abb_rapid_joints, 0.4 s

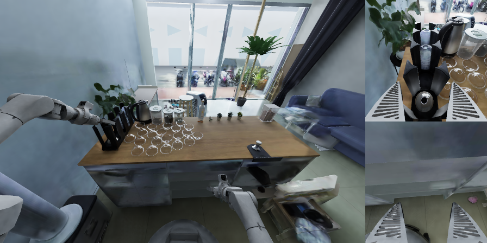R joints -68 1 0 -102 0 -54 -1, 436 -232 -193, 50 -1 -87, -2 -100 0, 119. L joints 16 73 20 -74 -63 55 -13, 676 597 215, 71 3 -71, 4 -100 0, 119. Base. Camera 50 23 657, 84 1 -55, 2 -100 1
T_ROB_R: MoveAbsJ [-68.0,0.8,0.5,-102.1,0.3,-54.0,-1.1], vmax, fine, tool0;
T_ROB_R: g_MoveTo 119.1;
T_ROB_L: MoveAbsJ [15.7,73.2,20.1,-74.3,-62.9,54.9,-12.9], vmax, fine, tool0;
T_ROB_L: g_MoveTo 118.7;
Set_base [0.0,0.0,0.0];

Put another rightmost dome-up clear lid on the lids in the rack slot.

T_ROB_L: MoveAbsJ [10.2,74.2,20.2,-75.7,-62.6,61.1,-13.5], vmax, fine, tool0;
T_ROB_L: g_MoveTo 97.5;
